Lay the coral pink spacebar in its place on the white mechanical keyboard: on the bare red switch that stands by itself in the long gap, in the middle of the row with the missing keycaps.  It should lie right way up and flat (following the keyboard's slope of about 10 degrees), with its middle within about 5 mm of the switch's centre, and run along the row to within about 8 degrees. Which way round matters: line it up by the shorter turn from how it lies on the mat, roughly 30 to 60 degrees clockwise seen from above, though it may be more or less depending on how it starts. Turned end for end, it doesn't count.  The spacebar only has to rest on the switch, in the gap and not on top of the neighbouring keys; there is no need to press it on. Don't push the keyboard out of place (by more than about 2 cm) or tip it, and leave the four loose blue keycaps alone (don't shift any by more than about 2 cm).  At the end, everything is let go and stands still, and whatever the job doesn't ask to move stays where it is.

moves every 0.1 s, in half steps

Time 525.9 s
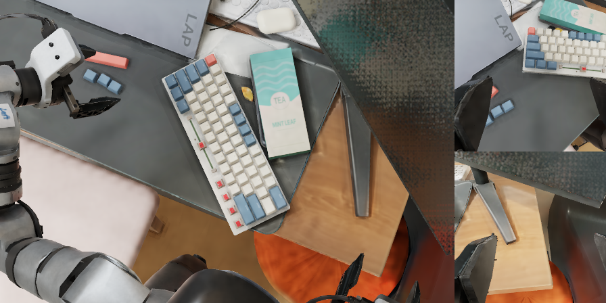C577 R558719261545530584588502453080e513705181 L457705329573560533546493412080e428692271

L501514508501504516462
L501528516501510531462
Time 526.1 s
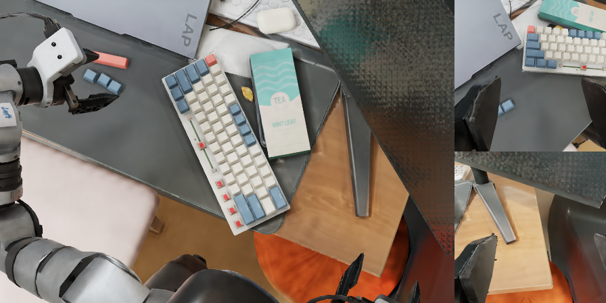C577 R558719261545530584588502453080e513705181 L457706329571563532545495411057e428691272

L499548530503518556476
L498564539503522570495e504442541
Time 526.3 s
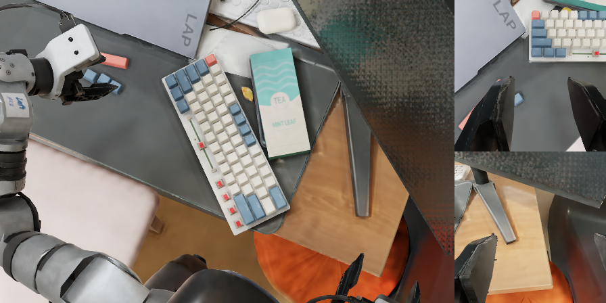C577 R558719261545530584588502453080e513705181 L457710332560574529539504408043e428687275

L494574542502524579500e514436550
L493582538500524580500
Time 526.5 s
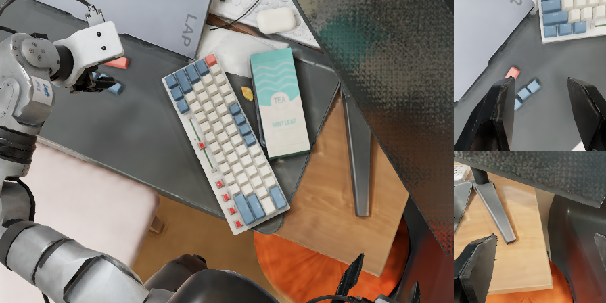C577 R558719261545530584588502453080e513705181 L457715337543586526529514406043e430682279

L491582538500524578500
L480584538499522584500
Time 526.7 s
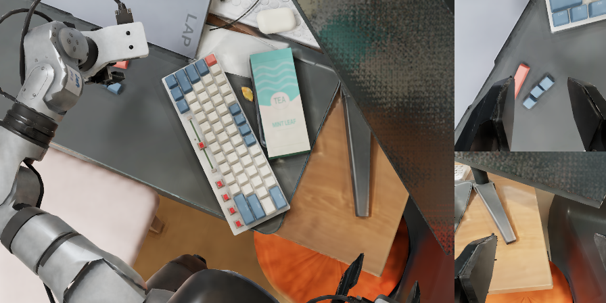C577 R558719261545530584588502453080e513705181 L459720341526593525518521404043e434679285

L471586534499522589500
L462590531500522592500
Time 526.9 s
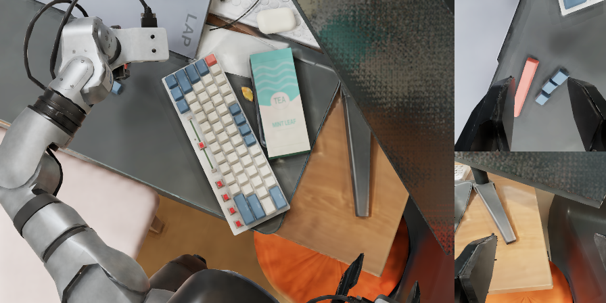C577 R558719261545530584588502453080e513705181 L459727344505597524505524403043e440681290

L460578527500520586500
L461558529503518577500
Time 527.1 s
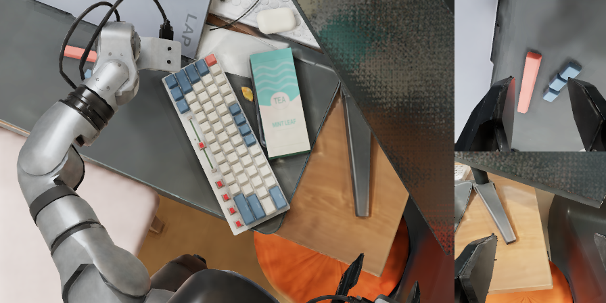C577 R558719261545530584588502453080e513705181 L457734346484596525492523403043e446684293

L464538526504514560500
L469528522505512549500
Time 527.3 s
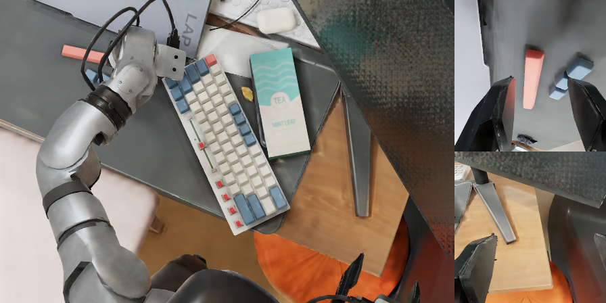C577 R558719261545530584588502453080e513705181 L455738348469592526483521404043e451687294

L477514520506510532500
L488508514505508522500
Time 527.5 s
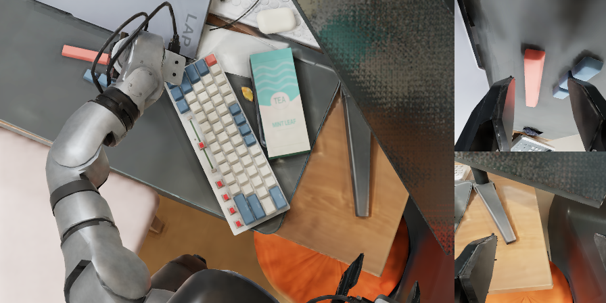C577 R558719261545530584588502453080e513705181 L453740349462588527479520404043e453688294

L493498513504504511500
L501494510504502505500
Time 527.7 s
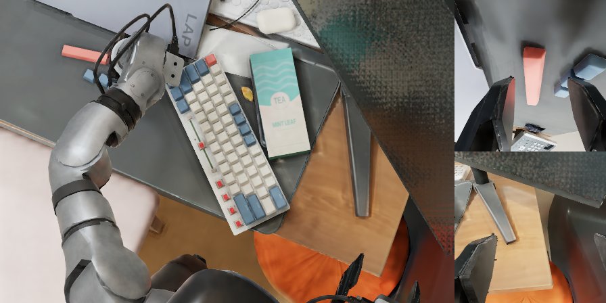C577 R558719261545530584588502453080e513705181 L453741349460587528477520405043e454689294

L502492508
L502492508
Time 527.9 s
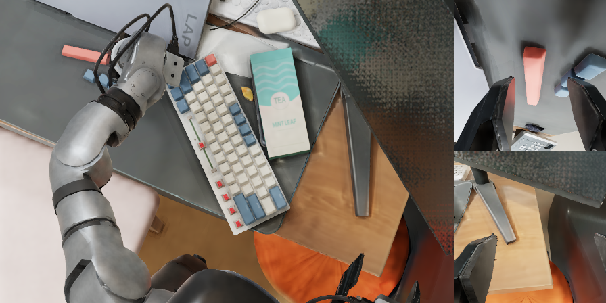C577 R558719261545530584588502453080e513705181 L453741349460587527477520405043e454689294

L502492508
L501490508
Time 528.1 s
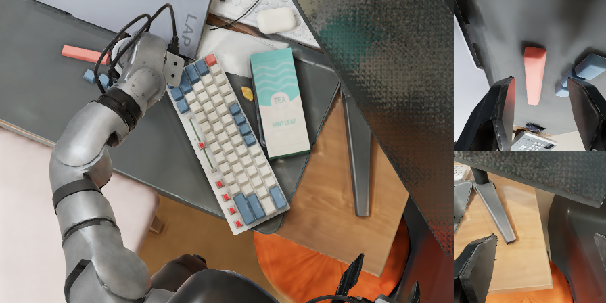C577 R558719261545530584588502453080e513705181 L453741349460587528477520405043e454689294

L501492508
L499496504
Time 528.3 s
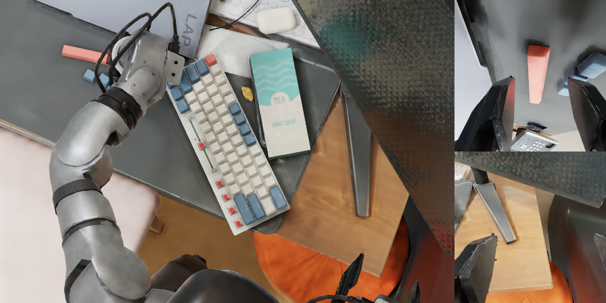C577 R558719261545530584588502453080e513705181 L453740350459587529477521405043e454688295

hold
hold
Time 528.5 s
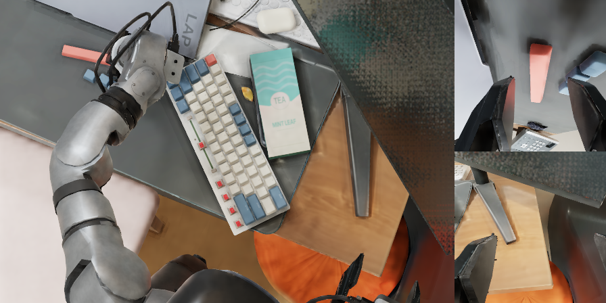C577 R558719261545530584588502453080e513705181 L453740350459587529477521405043e454688295

hold
hold
L500504500500500500483
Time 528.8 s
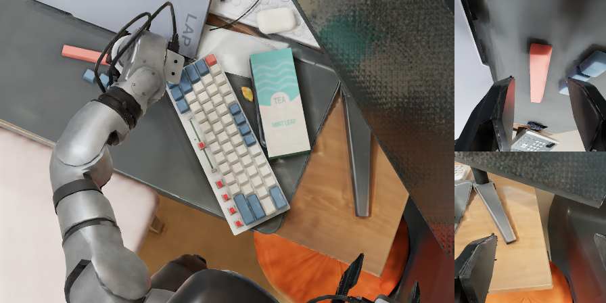C577 R558719261545530584588502453080e513705181 L453740350459587529477521405039e454688295

L499506503500500500483
L497514503500498500491
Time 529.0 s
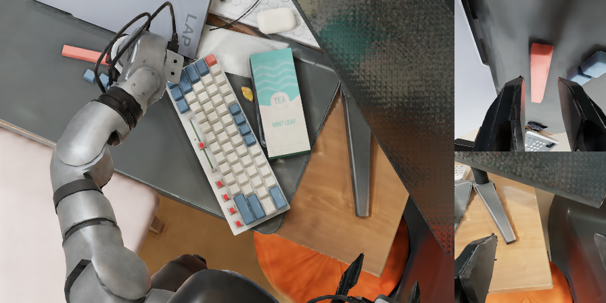C577 R558719261545530584588502453080e513705181 L452740350459586529477522405026e455689295

L497520505
L495522506
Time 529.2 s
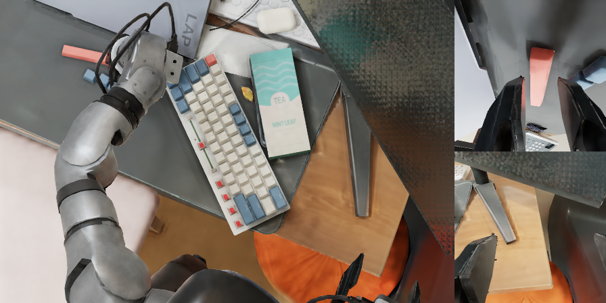C577 R558719261545530584588502453080e513705181 L452742351459586529478522405026e456689295

L495518506
L495514504
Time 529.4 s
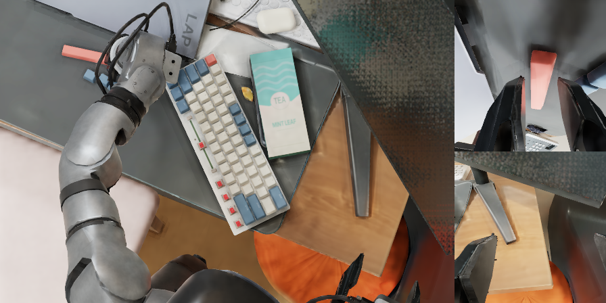C577 R558719261545530584588502453080e513705181 L451743351458586529478522405026e457690295

L498510501
L502508499497500499481
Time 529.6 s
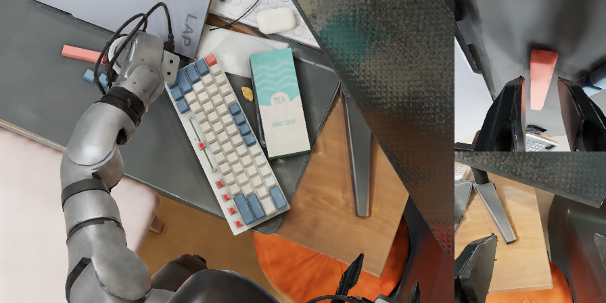C577 R558719261545530584588502453080e513705181 L450744352458586529478522405021e458690295

L506506498497500499481
L506504498497500499491
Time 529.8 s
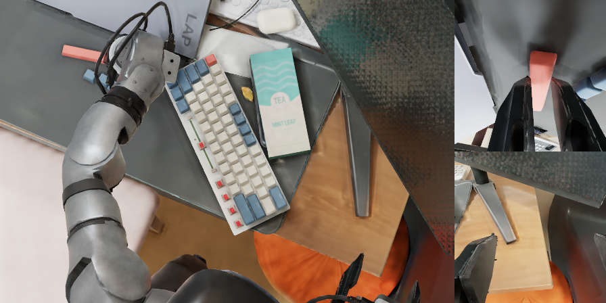C577 R558719261545530584588502453080e513705181 L451744352458586529478522405015e458690295

L506504498497502499493
L506504498497502499493
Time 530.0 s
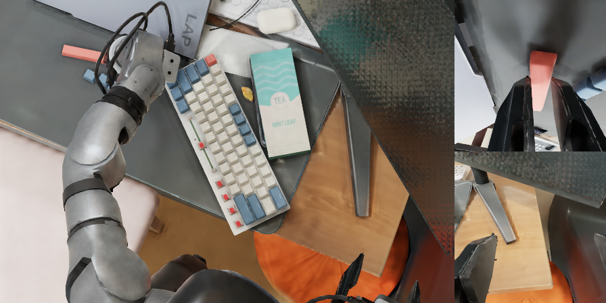C577 R558719261545530584588502453080e513705181 L450744352458586529478521405015e458690295

L506504498499502498493
L505490496
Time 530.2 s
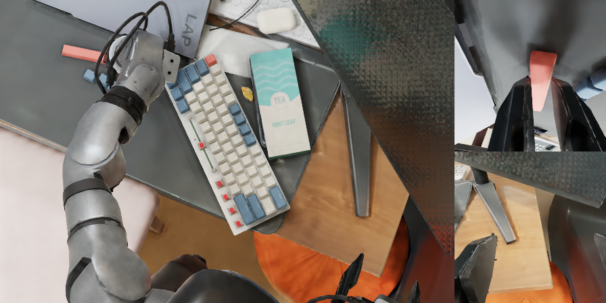C577 R558719261545530584588502453080e513705181 L451744352458586529477521405015e458690295

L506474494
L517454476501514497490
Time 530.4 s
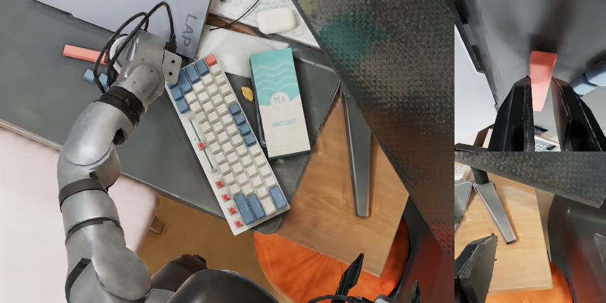C577 R558719261545530584588502453080e513705181 L451742351459586529476521405015e455689294

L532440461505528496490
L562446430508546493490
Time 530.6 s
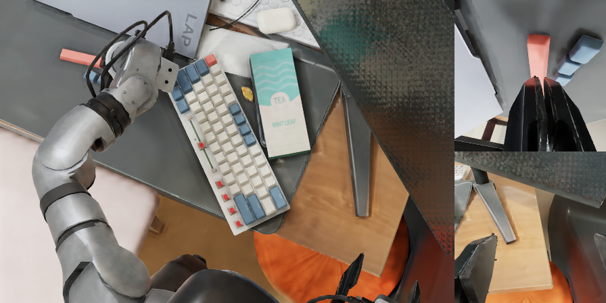C577 R558719261545530584588502453080e513705181 L452738346461586533467521408002e447686292

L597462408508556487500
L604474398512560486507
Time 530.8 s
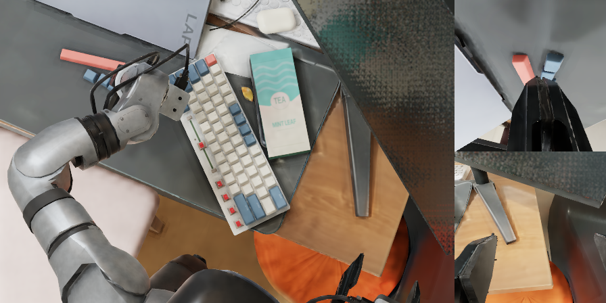C577 R558719261545530584588502453080e513705181 L460736337469587539452522415001e441684290

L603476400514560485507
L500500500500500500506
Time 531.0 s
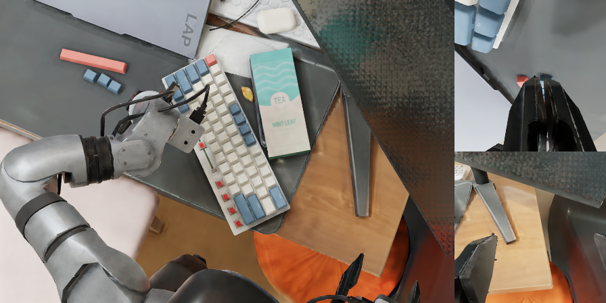C577 R558719261545530584588502453080e513705181 L467735330479586546441526424003e439684288

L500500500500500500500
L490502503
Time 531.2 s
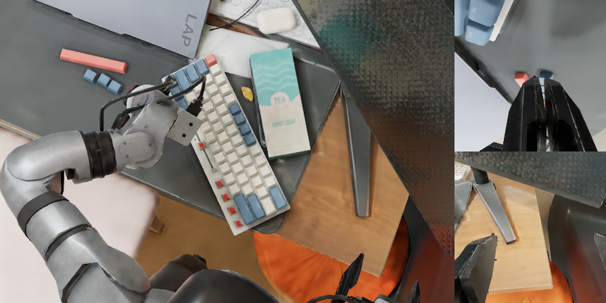C577 R558719261545530584588502453080e513705181 L465736331476587543443523421004e440684289

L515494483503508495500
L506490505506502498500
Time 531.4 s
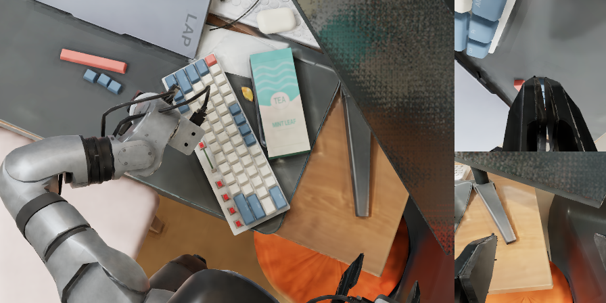C577 R558719261545530584588502453080e513705181 L466736329478587543442524422004e439684288

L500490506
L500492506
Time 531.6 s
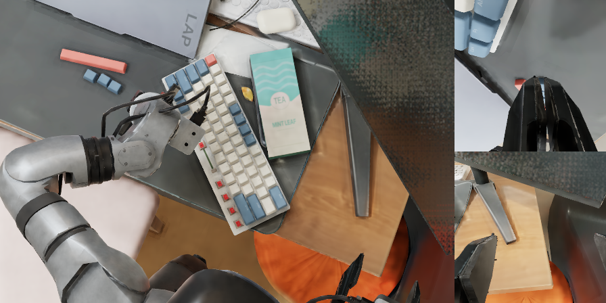C577 R558719261545530584588502453080e513705181 L466736329478587544442524423004e439684288

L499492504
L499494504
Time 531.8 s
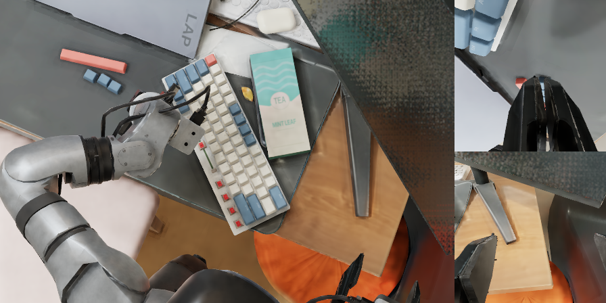C577 R558719261545530584588502453080e513705181 L466736330478587545441525423004e439684288

L499496504
L499496503
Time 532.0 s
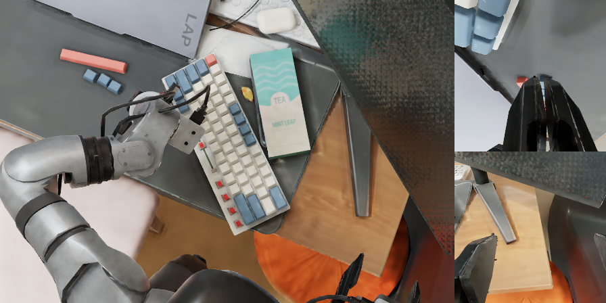C577 R558719261545530584588502453080e513705181 L466735330478587545442525423004e439684288

hold
hold
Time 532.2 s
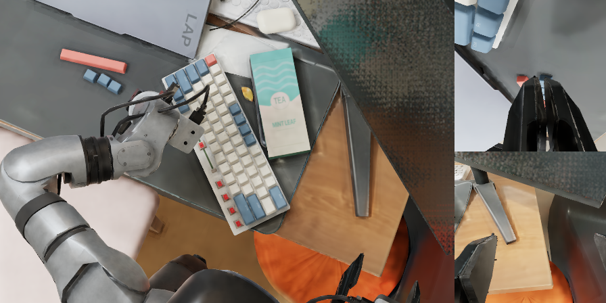C577 R558719261545530584588502453080e513705181 L466735330478586545442525423004e439684288

hold
hold
L484498524494486502530
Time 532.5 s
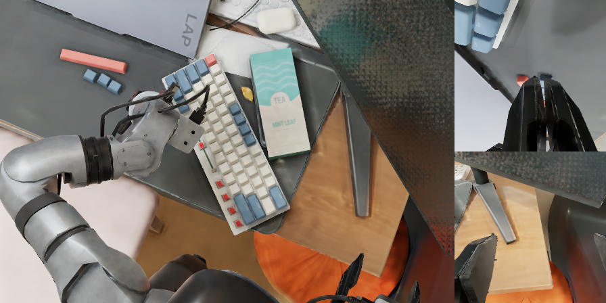C577 R558719261545530584588502453080e513705181 L466735330478586545442525423010e439684288

L467496548490472503530
L447504571482456504517
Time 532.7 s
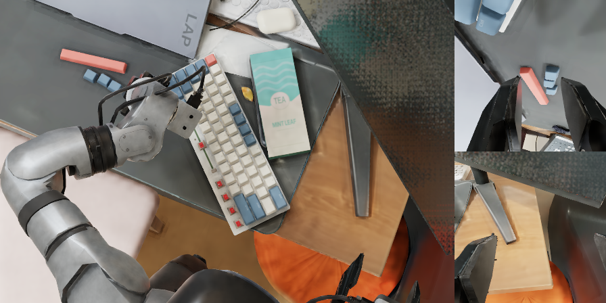C577 R558719261545530584588502453080e513705181 L464734336473587541449523417032e441684290

L439514578478452505500
L441526565481454506500
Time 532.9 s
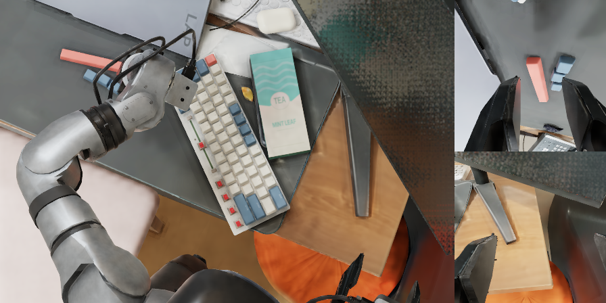C577 R558719261545530584588502453080e513705181 L460734343468589533461519410033e446685292

L442534548482462508500
L456536520485474507500
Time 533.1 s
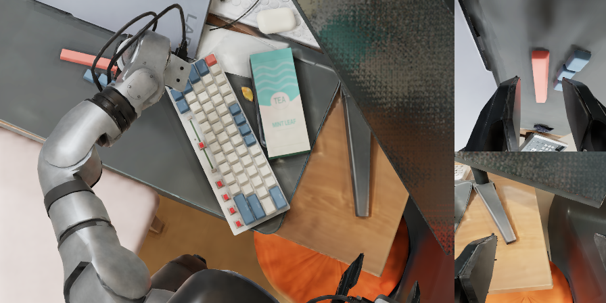C577 R558719261545530584588502453080e513705181 L456737347463589525470514406033e452687294

L466526513491482505500
L482516502495492504500
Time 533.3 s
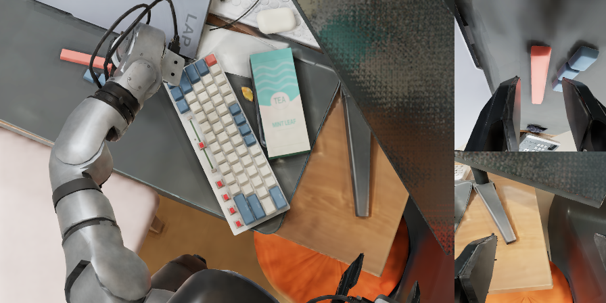C577 R558719261545530584588502453080e513705181 L453739348461589521475512404033e455687295

L494506502
hold
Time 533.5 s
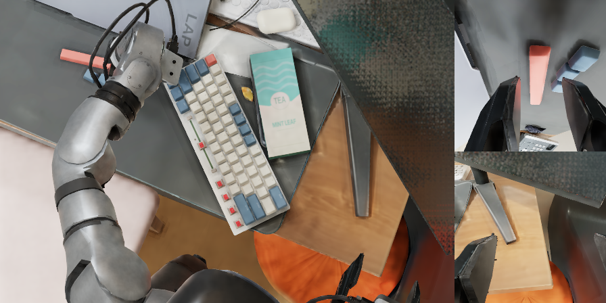C577 R558719261545530584588502453080e513705181 L452740348460589520476511404033e455687295

hold
hold
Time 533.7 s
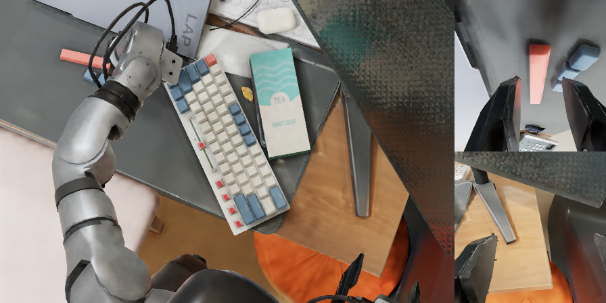C577 R558719261545530584588502453080e513705181 L452740348460589520476511404033e455687295

L504502501
L504502499
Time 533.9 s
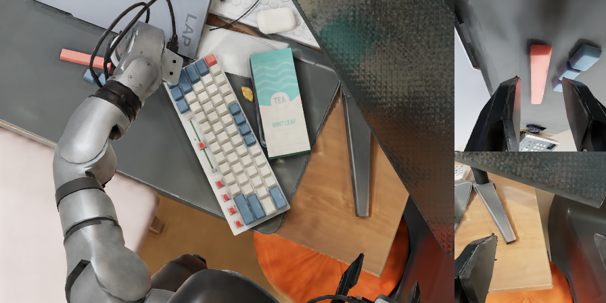C577 R558719261545530584588502453080e513705181 L452740348460589520475511404033e456687295

hold
hold
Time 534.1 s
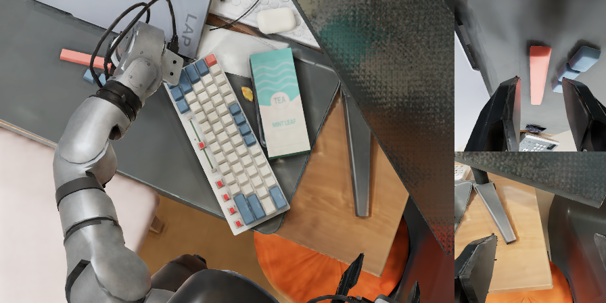C577 R558719261545530584588502453080e513705181 L453740348460589520475511404033e456687295

hold
hold
L498504501500500500490
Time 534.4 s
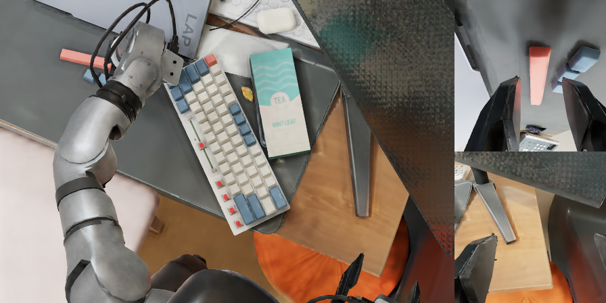C577 R558719261545530584588502453080e513705181 L453740348460589520475511404031e456687295

L497510503500500500490
L495516504500498500494
